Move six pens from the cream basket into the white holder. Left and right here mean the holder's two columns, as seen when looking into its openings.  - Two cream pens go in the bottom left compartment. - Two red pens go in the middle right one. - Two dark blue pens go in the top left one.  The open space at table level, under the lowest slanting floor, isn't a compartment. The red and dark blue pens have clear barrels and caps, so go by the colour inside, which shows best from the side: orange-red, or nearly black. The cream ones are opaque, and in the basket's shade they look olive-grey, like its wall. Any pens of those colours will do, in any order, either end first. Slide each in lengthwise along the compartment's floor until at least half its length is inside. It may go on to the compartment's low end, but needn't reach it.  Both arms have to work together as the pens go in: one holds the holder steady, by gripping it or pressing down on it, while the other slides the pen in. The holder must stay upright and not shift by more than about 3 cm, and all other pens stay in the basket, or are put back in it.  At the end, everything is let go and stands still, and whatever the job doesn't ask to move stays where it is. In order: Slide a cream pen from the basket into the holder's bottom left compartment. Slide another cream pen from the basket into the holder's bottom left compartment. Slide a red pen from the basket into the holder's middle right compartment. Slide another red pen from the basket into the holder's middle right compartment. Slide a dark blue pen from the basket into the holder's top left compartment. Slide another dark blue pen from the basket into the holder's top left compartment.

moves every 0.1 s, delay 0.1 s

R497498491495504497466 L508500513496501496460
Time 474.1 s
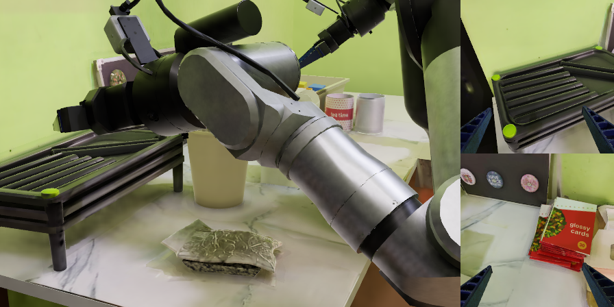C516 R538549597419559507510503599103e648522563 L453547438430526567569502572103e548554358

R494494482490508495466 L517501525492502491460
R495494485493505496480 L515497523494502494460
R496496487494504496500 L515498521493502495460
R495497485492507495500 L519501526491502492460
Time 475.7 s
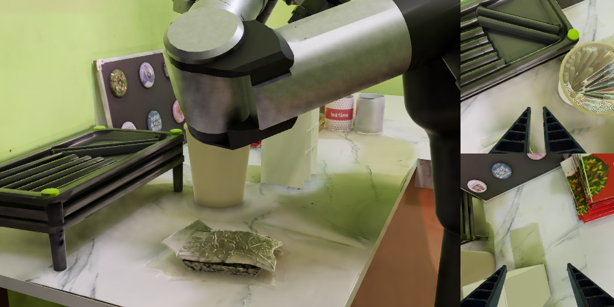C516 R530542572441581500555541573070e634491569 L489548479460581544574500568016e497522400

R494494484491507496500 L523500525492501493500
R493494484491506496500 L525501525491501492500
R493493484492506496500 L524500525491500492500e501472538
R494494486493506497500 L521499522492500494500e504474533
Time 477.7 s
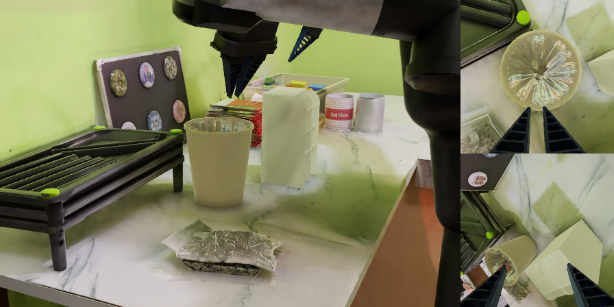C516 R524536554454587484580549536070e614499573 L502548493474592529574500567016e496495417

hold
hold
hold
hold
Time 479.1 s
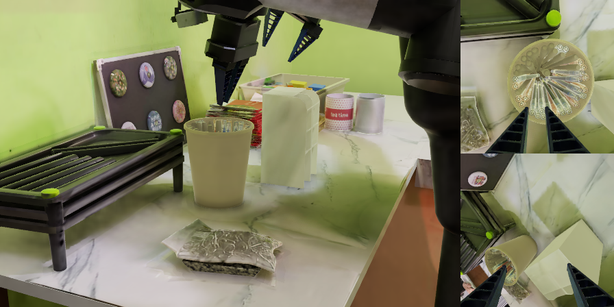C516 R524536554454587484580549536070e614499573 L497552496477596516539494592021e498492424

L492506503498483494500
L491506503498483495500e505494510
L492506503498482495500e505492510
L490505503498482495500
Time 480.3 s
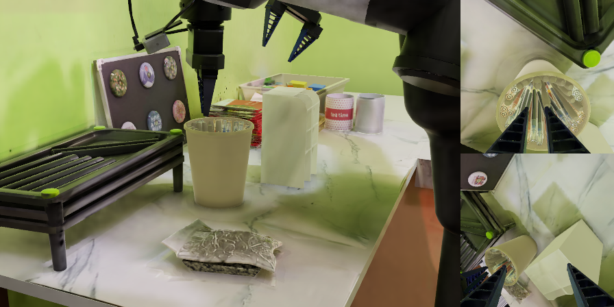C516 R524536554454587484580549536070e614499573 L489558499493600501475497597021e502491435

L495504501498488496500
L497503500499493498500
L498501500
hold
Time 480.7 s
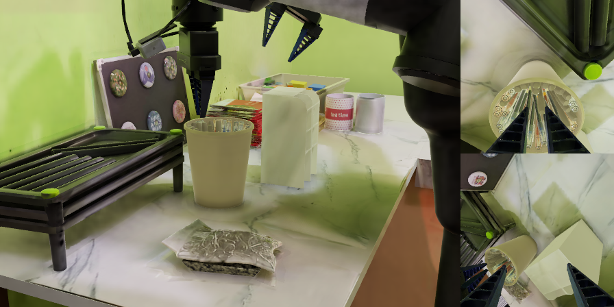C516 R524536554454587484580549536070e614499573 L488558500496600499465499594021e503492438

hold
hold
L503502502499506500500
L506503505499512500500
L508503506500514500500
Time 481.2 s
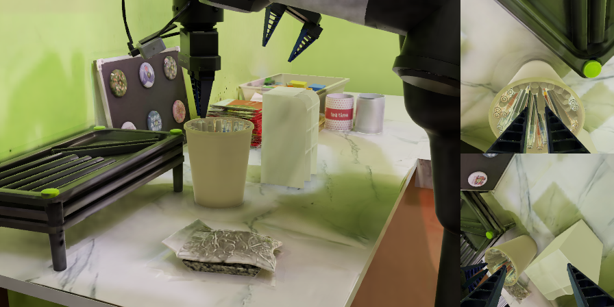C516 R524536554454587484580549536070e614499573 L489559501496600499474500596021e504492439

L508502505500513500500
L508504506500512499500
L508507506500512499500
L504509503500506500500e501498501
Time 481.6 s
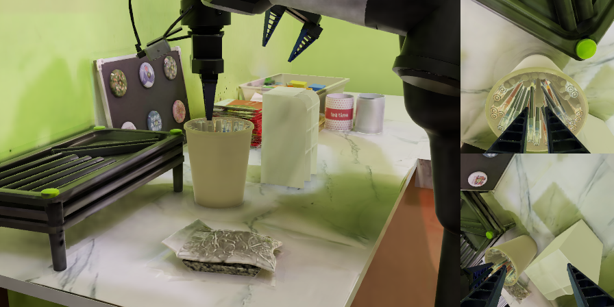C516 R524536554454587484580549536070e614499573 L492561503496600500492500600021e505493440

L502510501e500498499
L499509499
L500508500
R497497489494504496460 L500506500
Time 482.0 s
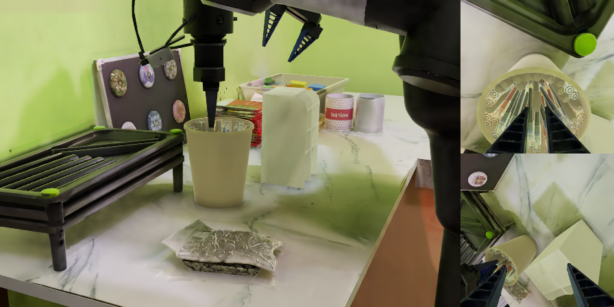C516 R524536554454587484580549536070e612499573 L493565503496600500493500600021e505493441

R493493478488508492460 L500504500
R489491474486508491472 L500503500500500500480
R489490475487508491491 L500502500500500500479
R490491475487508491500 L501486500500502500492
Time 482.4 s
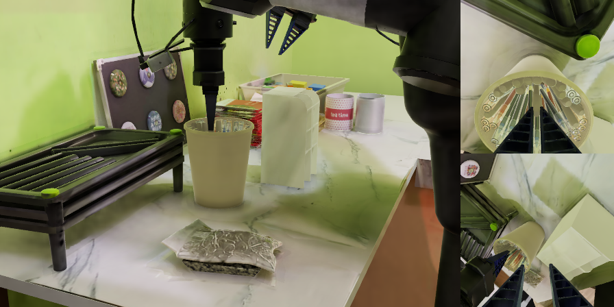C516 R521533544463589472589542517028e603499572 L493565503496600500493500600008e505493441

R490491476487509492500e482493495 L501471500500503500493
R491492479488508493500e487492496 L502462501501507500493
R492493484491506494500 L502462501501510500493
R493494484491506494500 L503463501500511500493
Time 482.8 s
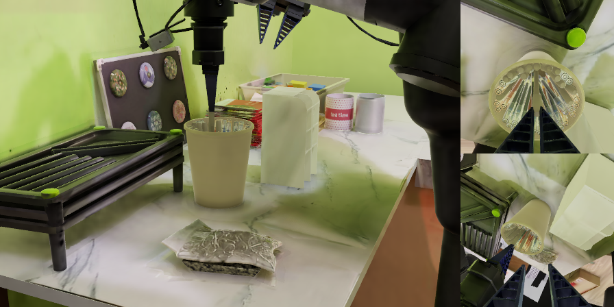C516 R517530535470587461594533500028e596498570 L493553503496600500503500600008e506488441

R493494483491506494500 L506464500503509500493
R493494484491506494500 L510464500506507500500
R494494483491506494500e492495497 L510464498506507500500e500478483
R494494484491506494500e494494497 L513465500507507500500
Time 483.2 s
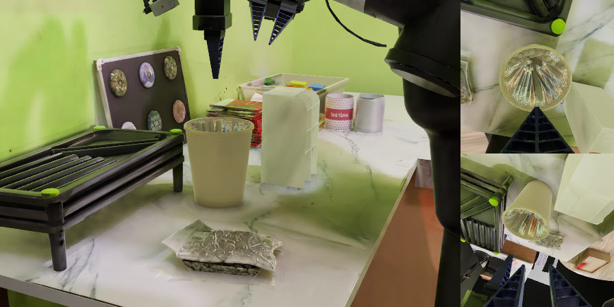C516 R515527527474583451597523488028e591498569 L497538502497600507515494599000e507482439

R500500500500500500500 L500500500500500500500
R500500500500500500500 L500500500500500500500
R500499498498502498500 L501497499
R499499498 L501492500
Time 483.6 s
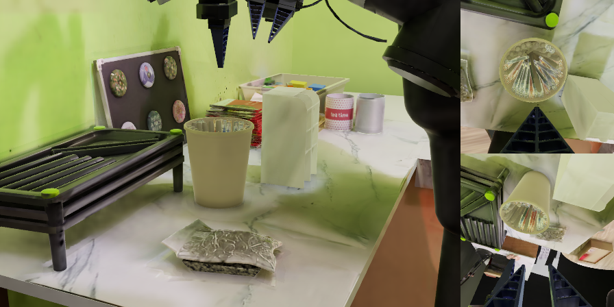C516 R515527525475582449597520486028e591497568 L497534502496599509517491598000e507479436

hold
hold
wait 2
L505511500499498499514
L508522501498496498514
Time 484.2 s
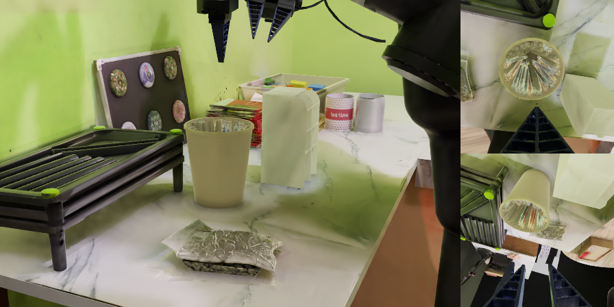C516 R515527525475582449597520486028e590497568 L498536503497600509516491598003e507479436

L511531501496496497511
L511532500496495497500
L510528500497496498500
L505515500
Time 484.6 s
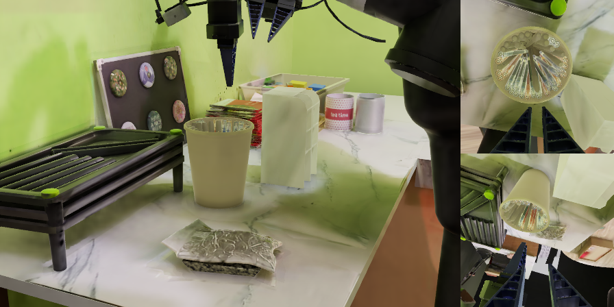C516 R515527525475582449597520486028e590497568 L502547503500600505509495600014e506483438

L504513500498499499500
L504514501498497499500
L504515500498497499500
L503511500
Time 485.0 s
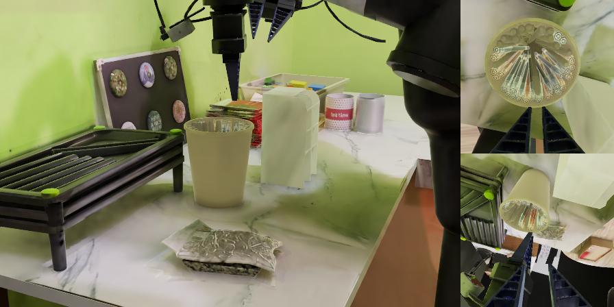C516 R515527525475582449597520485028e590497568 L504552503502600502506498600014e506486439

L503510500499499499500
L503508501
L502508501499498499500
L502507500
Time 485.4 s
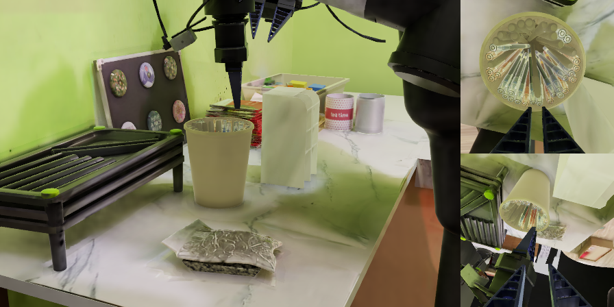C516 R515527525475582449597520485028e590497568 L505556503503600501504499600014e505488439

L502508500
L502505500
L500503500
hold
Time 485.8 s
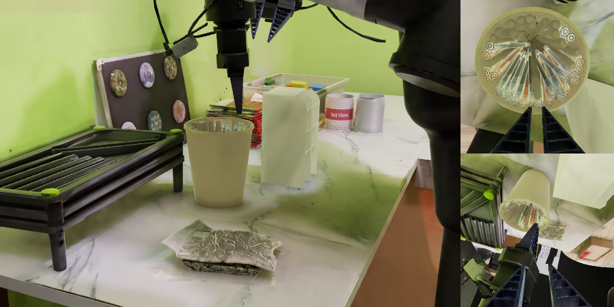C516 R515527525475582449597520485028e590497568 L506558503503600501503499600014e505489440

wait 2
L500507500499499500500
L500512500
L500515499
L500514499
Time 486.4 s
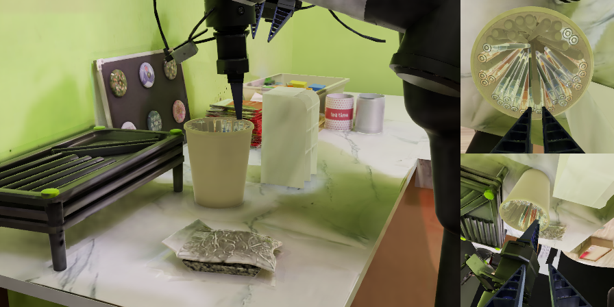C516 R515527525475582449597520485028e590497568 L506562503503600500502500600014e505490440

L501512499
Re504494501 L501511500
Re504493501 L503510500
R499500503 L504509500
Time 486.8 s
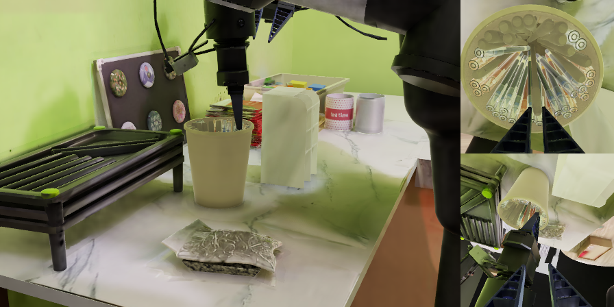C516 R515527525476582449597520486028e592496568 L506566503503600500502500600014e504492440

R499500497498504504500 L503506500
R499501494496507507500 L502504500
R502502492495507507500 L501502500500500500486
R502502491495507506500 L501501500500500500486
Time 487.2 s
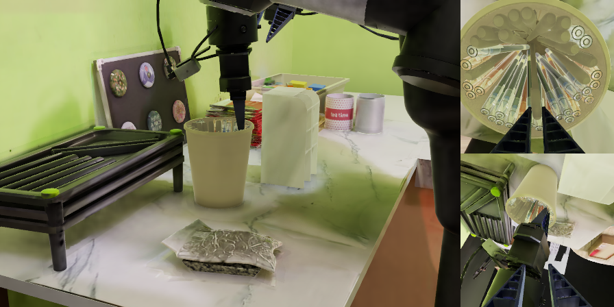C516 R514526523465577447593527477028e599497570 L507568503503600500502500600008e504492439

R501502492495508506500 L500485500501498500493
R501502491495508507500 L500470499502497500493
R502502494497504504500 L500476501502498500493
R503503495497503503500 L502477501503493500494
